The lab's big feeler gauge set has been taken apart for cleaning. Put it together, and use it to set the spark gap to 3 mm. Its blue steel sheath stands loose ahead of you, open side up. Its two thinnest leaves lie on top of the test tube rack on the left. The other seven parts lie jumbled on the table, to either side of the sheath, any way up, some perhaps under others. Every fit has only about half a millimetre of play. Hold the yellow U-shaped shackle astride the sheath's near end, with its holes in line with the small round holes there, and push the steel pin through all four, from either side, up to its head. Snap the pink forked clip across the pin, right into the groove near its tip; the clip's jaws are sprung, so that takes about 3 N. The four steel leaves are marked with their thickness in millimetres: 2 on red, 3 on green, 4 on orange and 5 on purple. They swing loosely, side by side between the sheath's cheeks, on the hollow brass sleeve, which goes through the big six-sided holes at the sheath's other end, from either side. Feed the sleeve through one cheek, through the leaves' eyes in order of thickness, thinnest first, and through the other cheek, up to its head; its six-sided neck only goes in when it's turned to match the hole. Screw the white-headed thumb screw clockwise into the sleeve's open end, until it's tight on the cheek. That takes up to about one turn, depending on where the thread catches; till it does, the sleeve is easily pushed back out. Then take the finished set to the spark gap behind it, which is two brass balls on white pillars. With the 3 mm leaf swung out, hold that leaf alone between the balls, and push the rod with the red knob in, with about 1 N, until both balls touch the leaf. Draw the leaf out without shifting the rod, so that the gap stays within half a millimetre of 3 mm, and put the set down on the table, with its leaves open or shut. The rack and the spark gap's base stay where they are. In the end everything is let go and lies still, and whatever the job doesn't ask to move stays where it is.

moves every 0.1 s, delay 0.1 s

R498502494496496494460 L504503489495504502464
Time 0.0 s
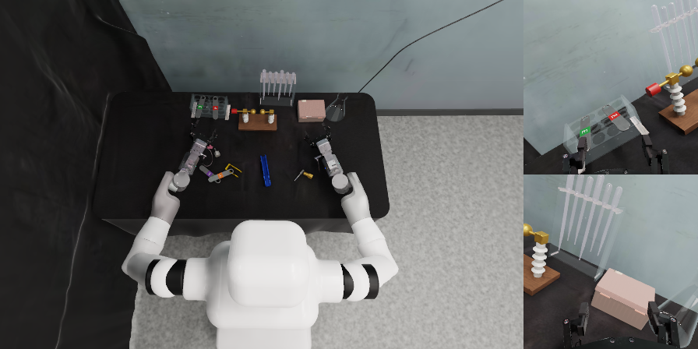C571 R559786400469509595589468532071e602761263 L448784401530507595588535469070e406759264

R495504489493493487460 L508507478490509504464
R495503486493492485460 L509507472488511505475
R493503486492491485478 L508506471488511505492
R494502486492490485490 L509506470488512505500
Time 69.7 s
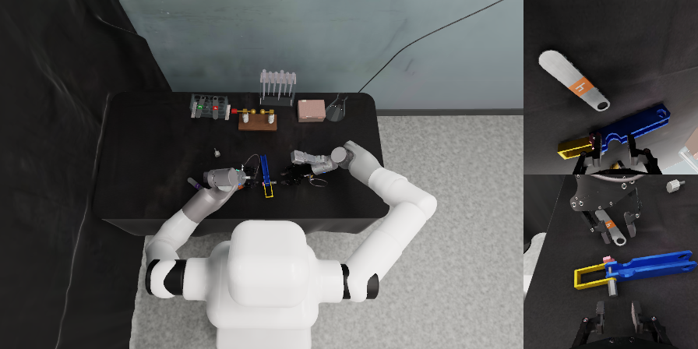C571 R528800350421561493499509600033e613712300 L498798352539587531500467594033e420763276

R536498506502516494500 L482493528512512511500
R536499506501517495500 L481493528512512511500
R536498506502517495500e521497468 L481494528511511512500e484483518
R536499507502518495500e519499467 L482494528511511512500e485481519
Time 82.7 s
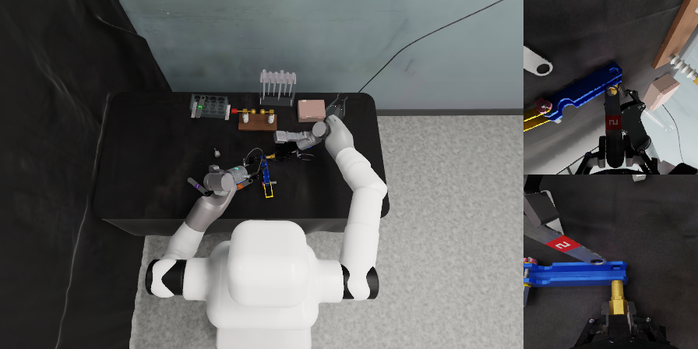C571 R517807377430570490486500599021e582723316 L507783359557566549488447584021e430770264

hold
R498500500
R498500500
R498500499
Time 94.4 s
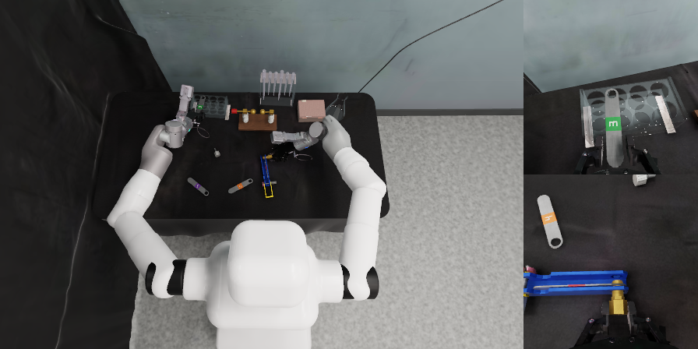C571 R514807376430570490486500599021e582722317 L437789421515564575598500481029e401736297

L500509499
L500506499
L500504499
L500503500
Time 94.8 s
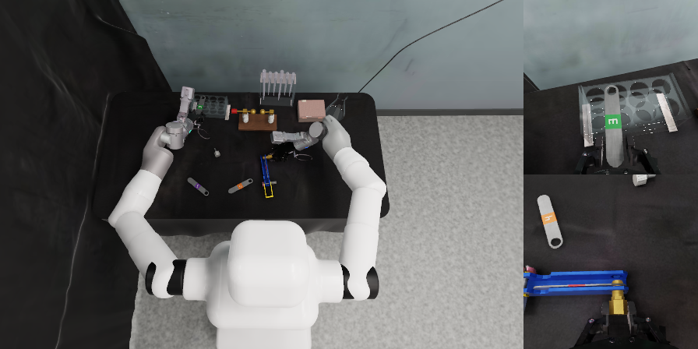C571 R514807376430570490486500599021e582722317 L437791421515564575598500481029e402737297

L500503500500499500470
L500502500500499500470
L500501499500500499479
L500501499500500499479
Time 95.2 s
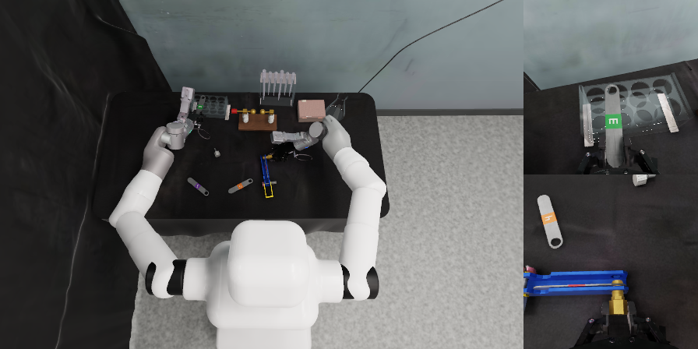C571 R514807376430570490486500599021e582722317 L437792421515564575598500481022e402737297

L499501499500500500478
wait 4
L502489498499499498490
L504477496498498497490
L514478492498495491490
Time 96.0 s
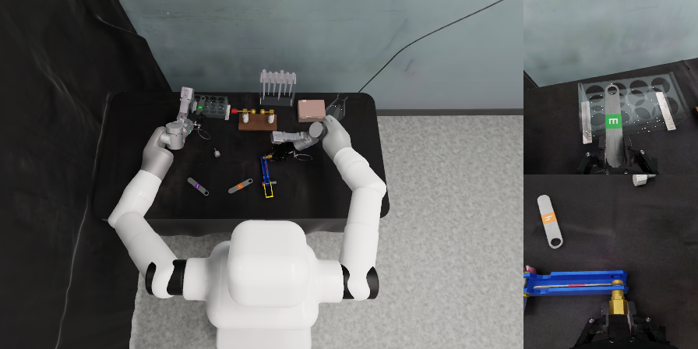C571 R514807376430570490486500599021e582722317 L437789419515566574598497483022e401738296

L522485488497493485490
L526495483495493484490
L526495483495492484490
L527495483495492484490
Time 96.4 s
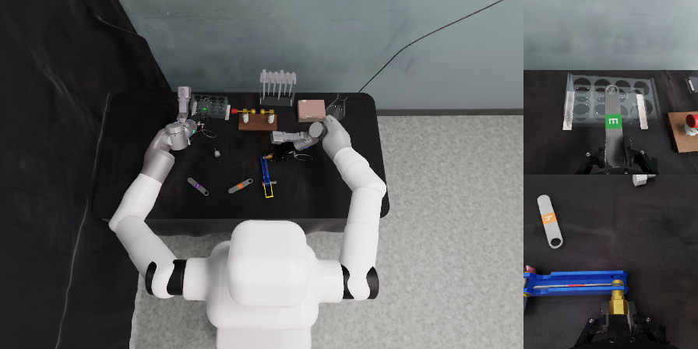C571 R514807376430570490486500599021e582722317 L445786414519567572597478494022e401740293

L526495483495492484490
L526495483494491484490
L526495483494491484490
L527494484494492484490
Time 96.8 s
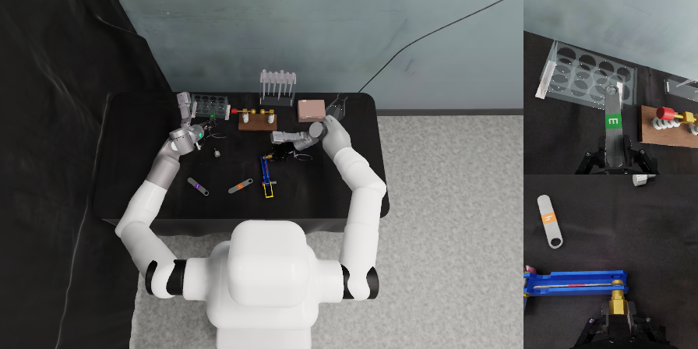C571 R514807376430570490486500599021e582722317 L454785406525569568590457510022e404746289

L526494483494492484490
L526494484494491485490
L525495483493491485490e516517492
L526494483492492485490e517517492
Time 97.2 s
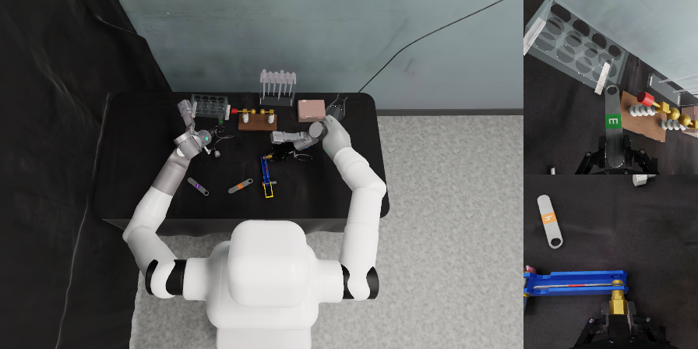C571 R514807376430570490486500599021e582722317 L465784398532570564574439529022e409753286

L526495483492491485490
L526494483493491485490
L526495482492491485490
L525495483491491485490
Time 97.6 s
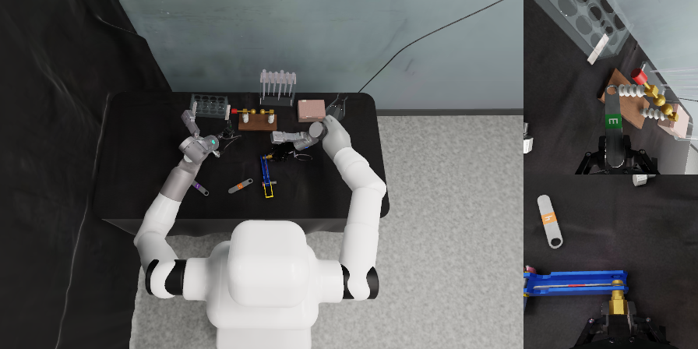C571 R514807376430570490486500599021e582722317 L474783391538570560558431544022e414758283

L526494483491491486490
L525494483491491486490
L526494483491491486490e509506495
L525495483491491486490e507505496
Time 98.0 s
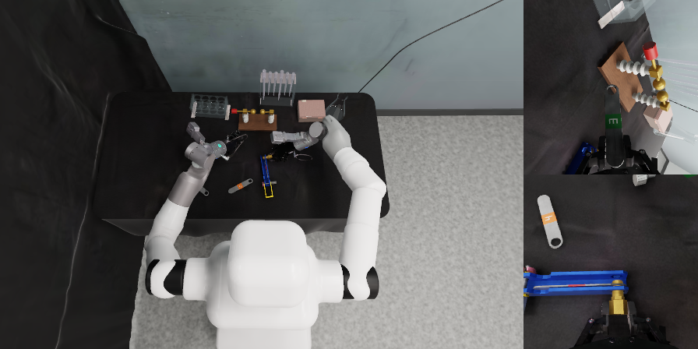C571 R514807376430570490486500599021e582722317 L484782384544570556536429561022e421762280

L525495483491492487490
L526495482490492487490
L526494482490491487490
L526494482489491487490
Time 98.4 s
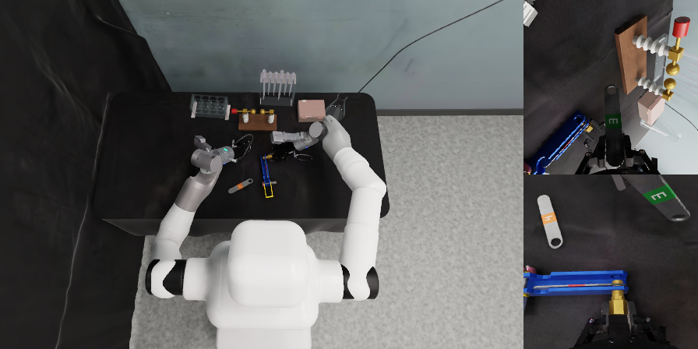C571 R514807376430570490486500599021e582722317 L493781376550570551514435574022e425765277

L525495483490492488490e513505495
L515495491494495492490e504502499
L513497492495496494490
L514496492494495493490
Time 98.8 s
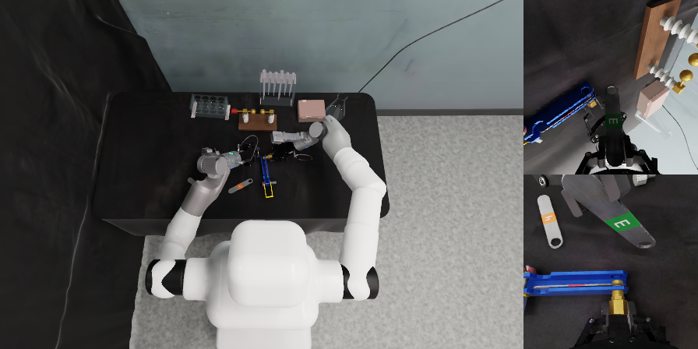C571 R514807376430570490486500599021e582722317 L500780370554569548498444583022e430767275

L515496490494496493490
L511496493496497495490
L507500496498498497490
L504503498499498498490
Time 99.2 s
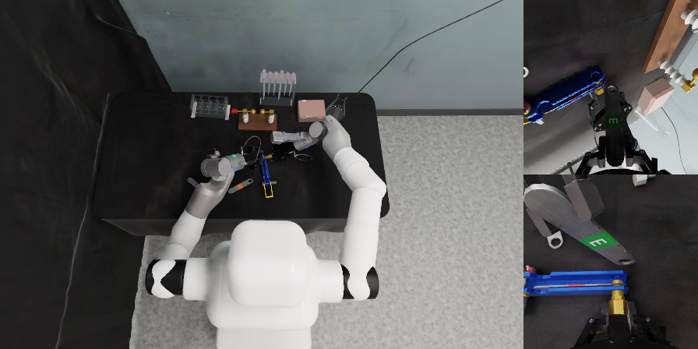C571 R514807376430570490486500599021e582722317 L505780367557569546490451587022e434768273

L503505499
L503506499499499498490e498500498
L503506499e498500498
L501505500
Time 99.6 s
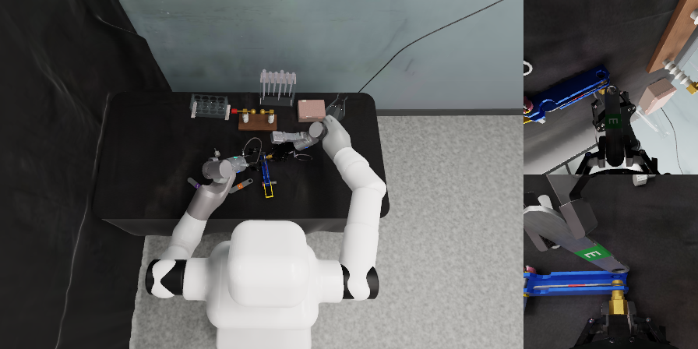C571 R514807376430570490486500599021e582722317 L506782366558568545487453587022e434769272

hold
hold
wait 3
L501500501500499499490
hold
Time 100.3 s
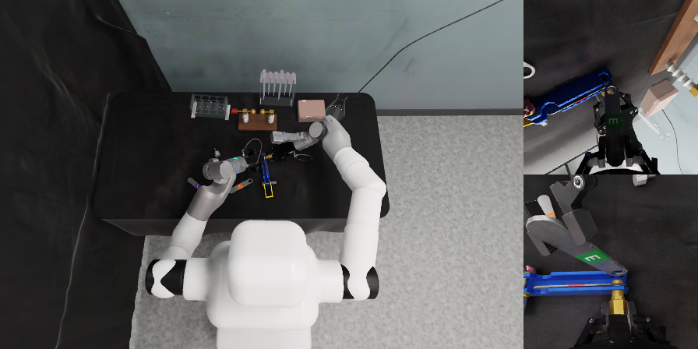C571 R514807376430570490486500599021e582722317 L507783366558568546486453587022e434769271

L500502500
L499504500
L500505500
L500506500
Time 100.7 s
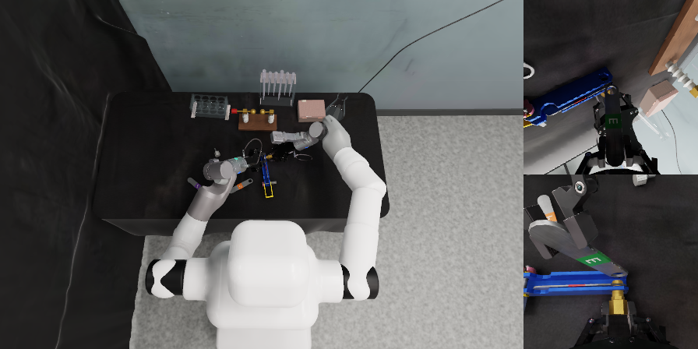C571 R514807376430570490486500599021e582722317 L507784366558568546486453587022e434769271

L500507500
L500506500
L500506500
L500506500
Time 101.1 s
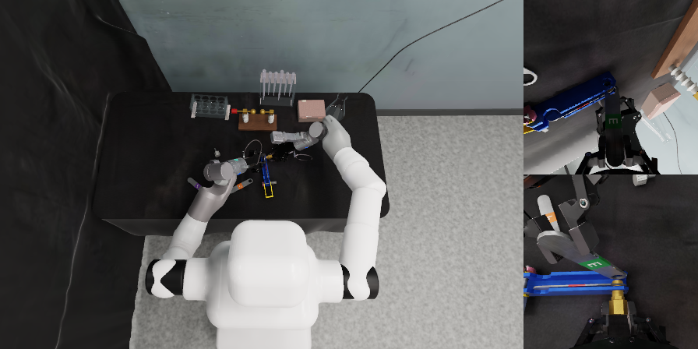C571 R514807376430570490486500599021e582722317 L507786366558568546486453587022e434769270

L500506500
L500505500
L500505500
L500504500e506502495
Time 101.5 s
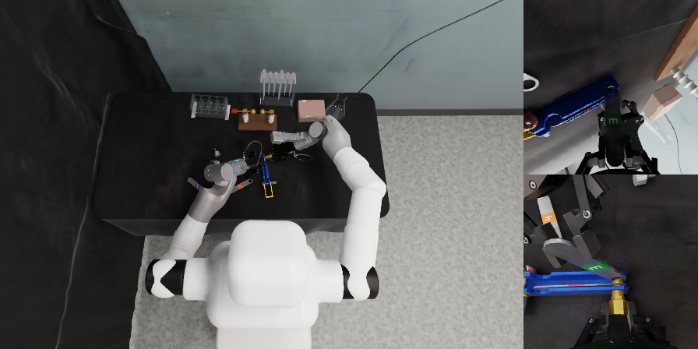C571 R514807376430570490486500599021e582722317 L507788366558568546486453587022e434770269

L500503500e507502495
hold
hold
hold
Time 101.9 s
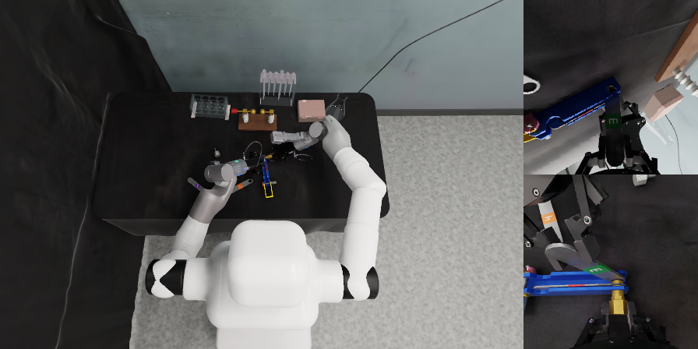C571 R514807376430570490486500599021e582722317 L507789366558567546486453587022e436770268

hold
hold
hold
L501500500
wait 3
L501500500
L501500500
L502500500
hold
L502500501
L502500501
L502500501
L502500500
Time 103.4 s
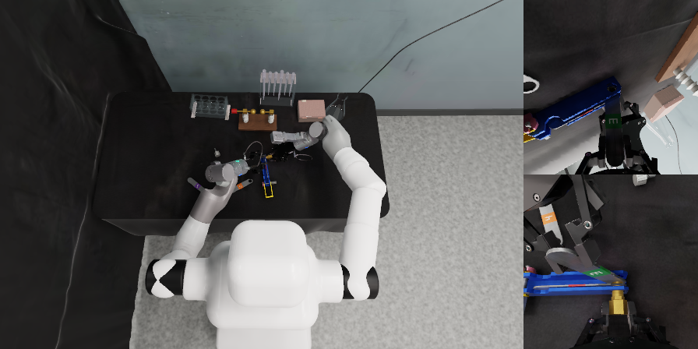C571 R514807376430570490486500599021e582722317 L508790366558567546485453587022e437770268

L503499500
L503499500
L502500500
hold
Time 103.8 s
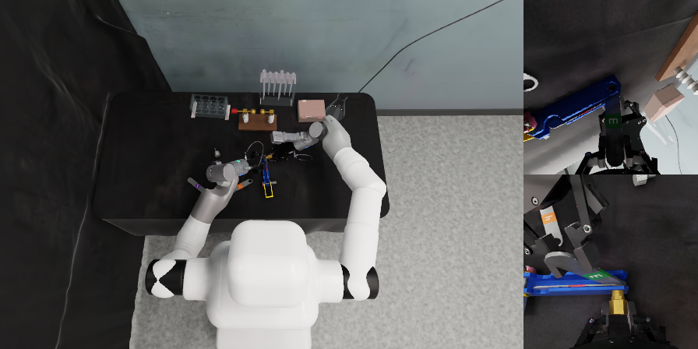C571 R514807376430570490486500599021e582722317 L508789366558567546485453587022e437770269

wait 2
L499498504495500499490
L498496508490500498490
L497496510488500498490
L498496510489500498490
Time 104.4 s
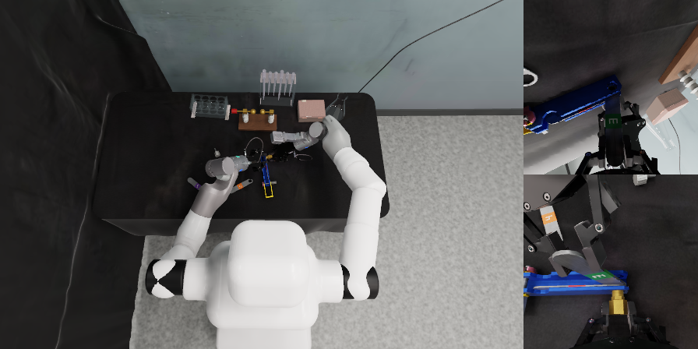C571 R514807376430570490486500599021e582722317 L508789368559571539485462591022e438769274

L498496510489499498490
L497497510489499498490
L497498509489500498490e498488524
L498498508488500498490e495487525
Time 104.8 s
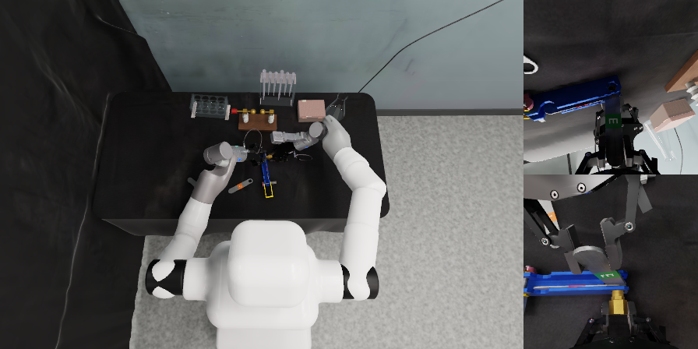C571 R514807376430570490486500599021e582722317 L508788371561574527484478596022e440765283

L497500510493500499514
L496501512499500500506
L496503513501499501505
L498502512
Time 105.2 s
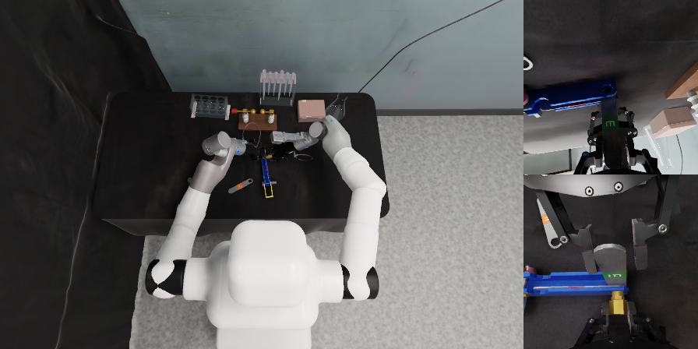C571 R514807376430570490486500599021e582722317 L507788375562576521484486598029e439762290

L498503512
L497504512
L497504511499500499507
L498504510500500499507
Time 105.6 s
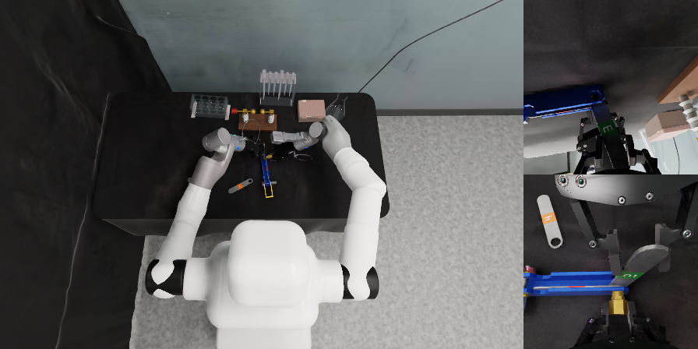C571 R514807376430570490486500599021e582722317 L506790380562576521484486598030e440760293

L498505510500500500510e509498504
L498506509500500500506e510498504
L500506508500500499510
L498507508500499500507
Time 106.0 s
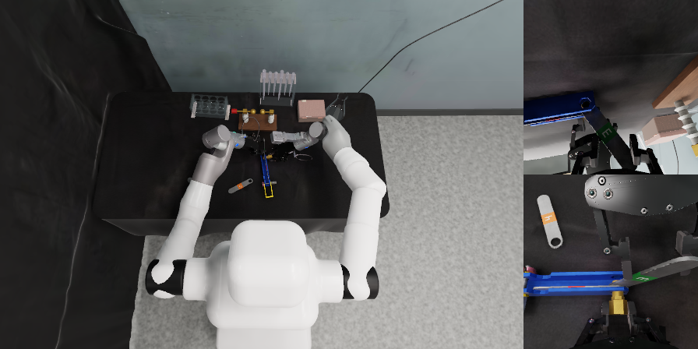C571 R514807376430570490486500599021e582722317 L506793383562575521484485598041e443759294

L498504505500499500505
L499503504500500500509
L499505504500500500509
L499504504500500499506
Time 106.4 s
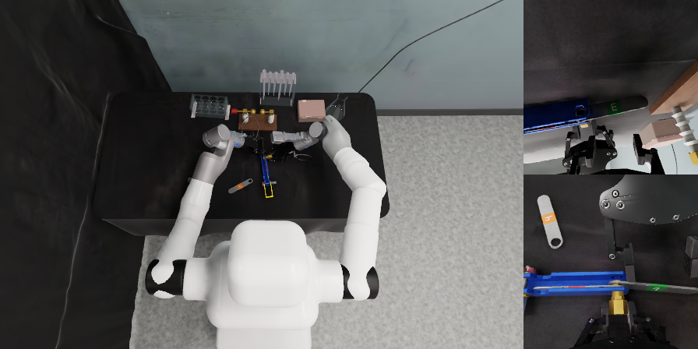C571 R514807376430570490486500599022e582722317 L505795385562576522484485598050e443758295

L499504504500500499513
L499505505500500500512
L499505504500500500508
L499502502e506500500
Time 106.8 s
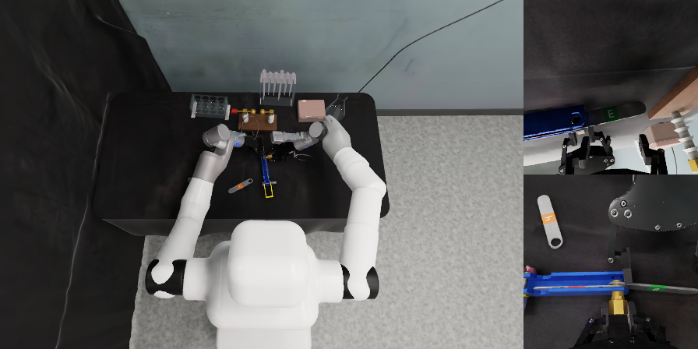C571 R514807376430570490486500599022e582722317 L505797386562576521484486598063e444758296

Le506501499
hold
hold
hold
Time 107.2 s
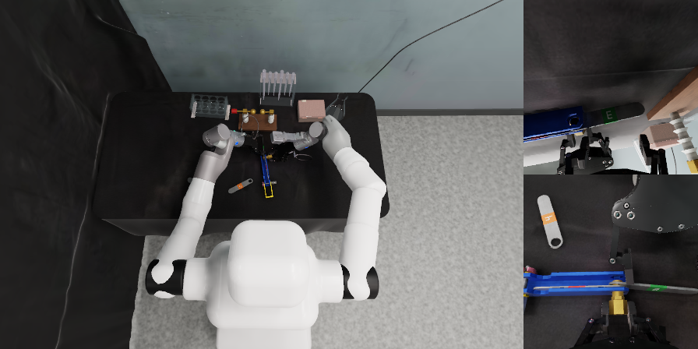C571 R514807376430570490486500599022e582722317 L505797387562575522484485598064e445758296

hold
L495500499
L489500498
L485499497
L484497496
L480495487502501500469
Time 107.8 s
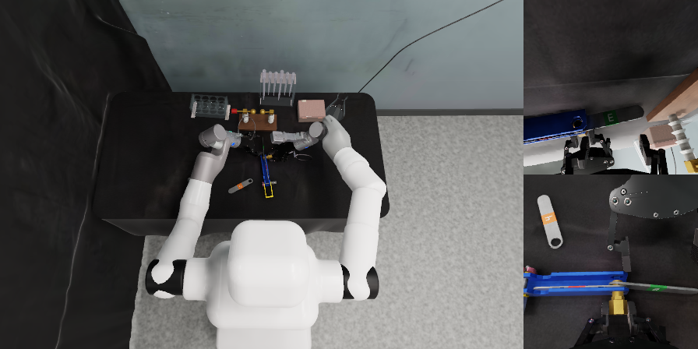C571 R514807376430570490486500599022e582722317 L501797385562575521484486598064e442759293

L476495478505503501469
L482499483504502501479
L488502479506504501494
L490502471510507501500
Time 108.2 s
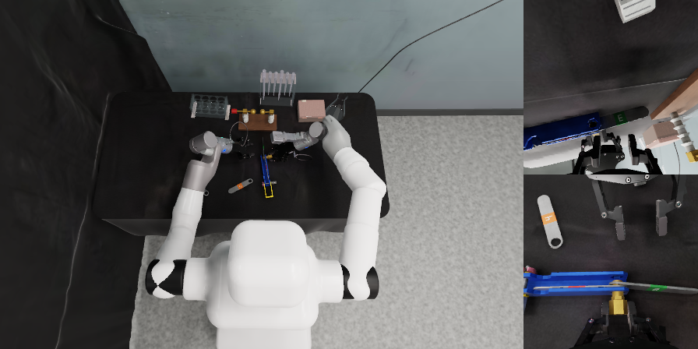C571 R514807376430570490486500599022e582722317 L494795378563574524489478597034e436764285

L489505470509506502500
L489505470508505502500
L490503469510506501500e490510461
L493504479519519507500e484503476
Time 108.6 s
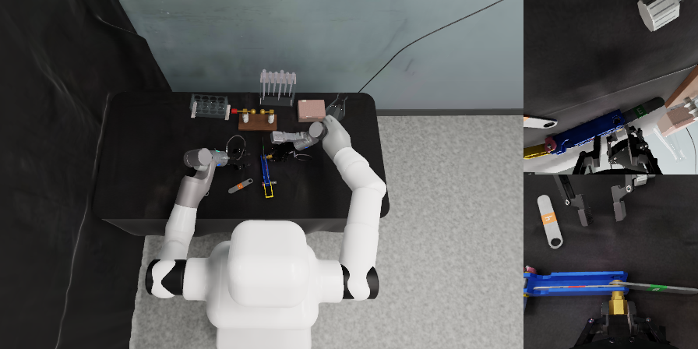C571 R514807376430570490486500599022e582722317 L490796367564572528498466594034e430767275

L497503492528531513500
L498501500531535515500
L498501500531535515500
L497501500531535516500
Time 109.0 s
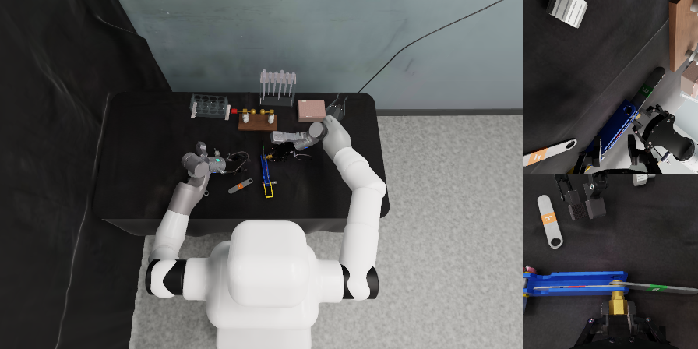C571 R514807376430570490486500599022e582722317 L490796364565571529548433557034e421765271

L498501499531535516500
L499501499531535515500
L499502499531536515500
L499501499530536516500e466473516
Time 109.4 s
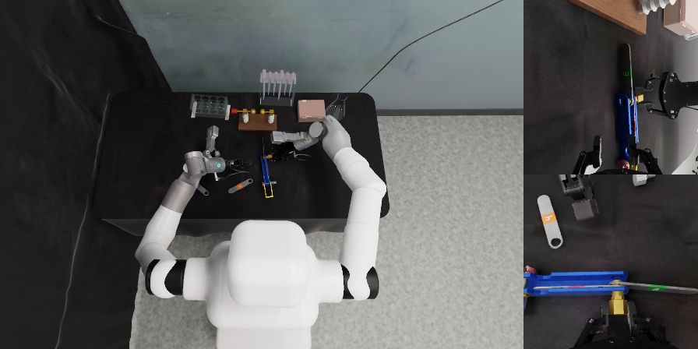C571 R514807376430570490486500599022e582722317 L489796364564571530575433498034e412760274

L499500498531536516500e455459522
L495501499534538518500e455453524
L496502496535541519500e464454522
L492504483526529514500e469466502
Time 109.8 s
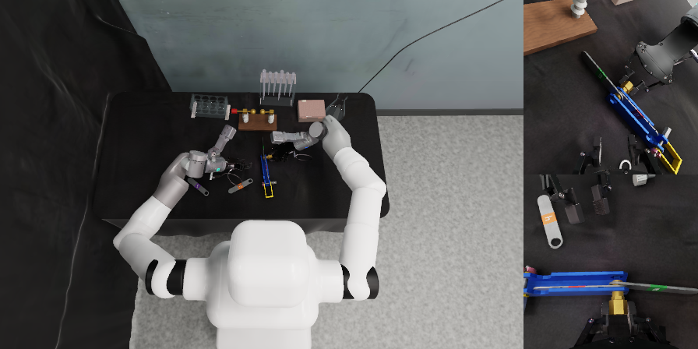C571 R514807376430570490486500599022e582722317 L490796365564571530565470430034e399748279

L488504471515514507500
L489505465510508503500
L490505468508506502500
L492505473506505502500
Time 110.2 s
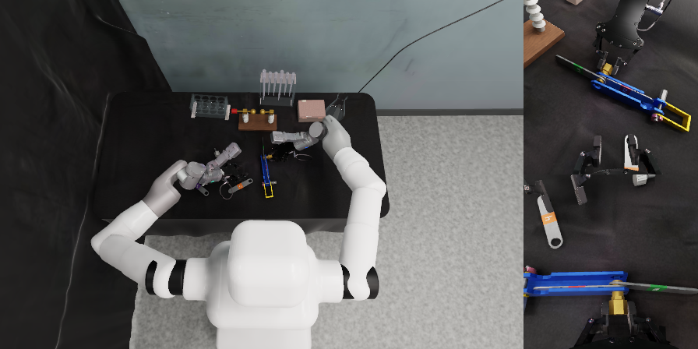C571 R514807376430570490486500599022e582722317 L486797355564569534556488418034e389739276

L494504478505504502500
L496503486503503501500
L497506490502502501500
L497507492
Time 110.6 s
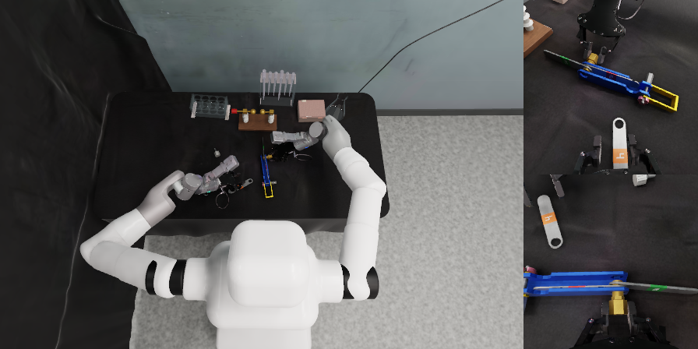C571 R514807376430570490486500599022e582722317 L484798348565568535551496414034e385736271

L498508491501501500500
L498507493502501500500
L498507493501501501500
L498506493501501501500
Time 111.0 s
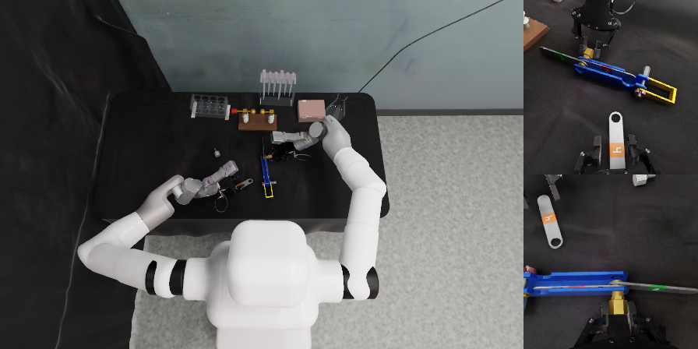C571 R514807376430570490486500599022e582722317 L483801346565567536550498414034e384735269

L498506494502501500500
L499505495
L499503497
hold
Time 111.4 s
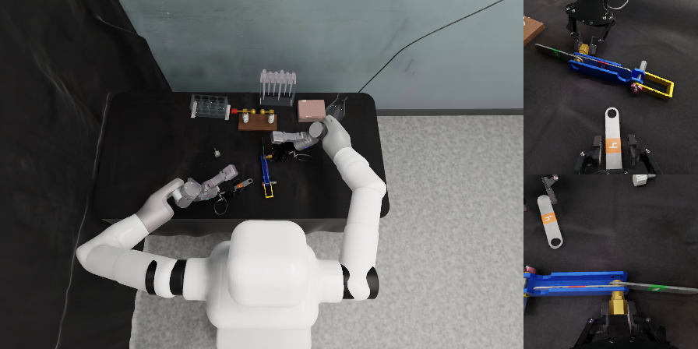C571 R514807376430570490486500599022e582722317 L483802344565566537550499413034e384735268

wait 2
L499506499
L499510500
L499511499
L500507499
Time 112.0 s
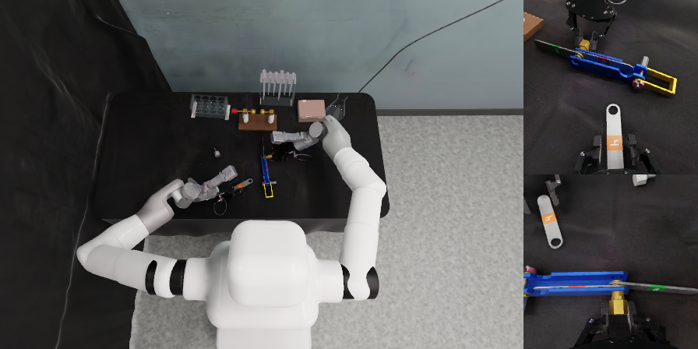C571 R514807376430570490486500599022e582722317 L482805344565566537550500413034e384735268

L501507499
L501507500
L501508499
L501505499
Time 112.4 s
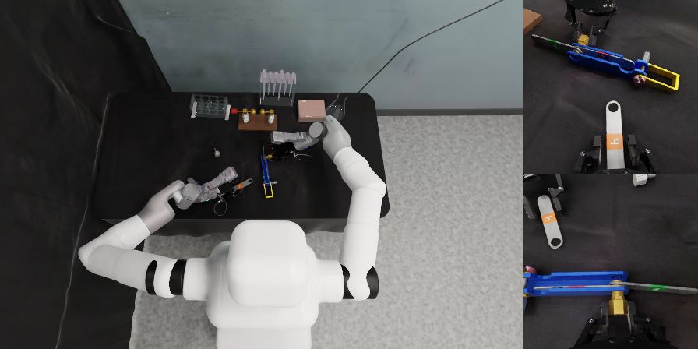C571 R514807376430570490486500599022e582722317 L482808344565566537550500413034e385736268

L501503499
L501503500
L501502500500501500466
L501501499500501500466
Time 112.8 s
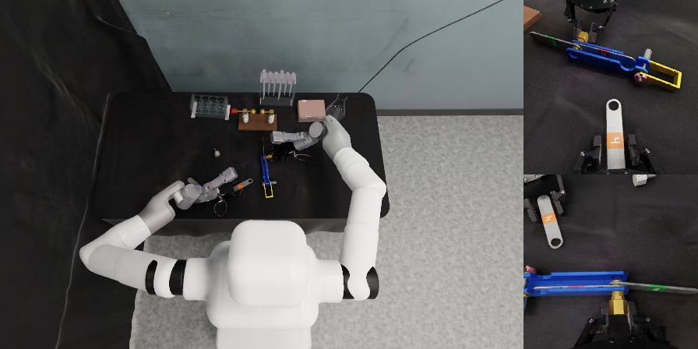C571 R514807376430570490486500599022e582722317 L482809344565567537550500413028e385737268

L500500500500500500478
L500500500500500500479
L501500500500500500479
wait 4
L500488500
L501475500
L505462506500498498490
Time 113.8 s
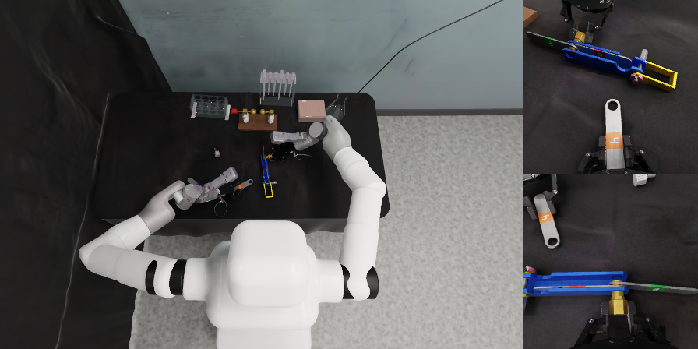C571 R514807376430570490486500599022e582722317 L482807343565567536549499413022e385736268

L508458509500495497490
L515453513500492497490
L520450514500490495490
L528461517500489493490
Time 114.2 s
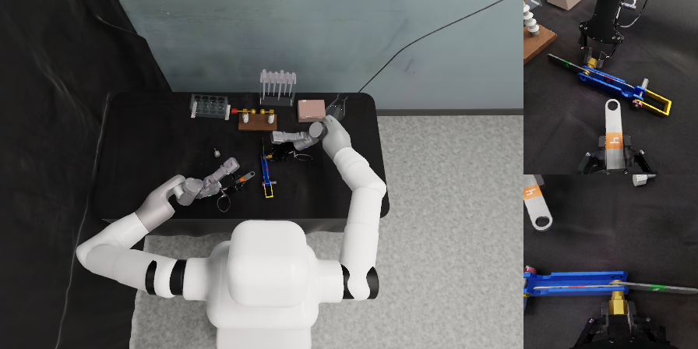C571 R514807376430570490486500599022e582722317 L486791346563566540557495418022e384735269

L529477517499488493490
L520489509486480484490
L508495502473471476490
L499501501468468475490
